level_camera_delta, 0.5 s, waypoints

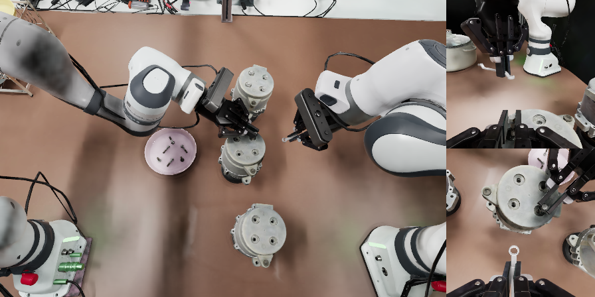R 204 608 279, -37 93 3, -32 -15 94, 7. L 92 619 299, 84 39 -38, -38 -8 -92, 13. Camera 838, 2 93 37, 100 -2 0

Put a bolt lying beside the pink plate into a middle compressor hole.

R500500500500500500493 L495510502500500499487
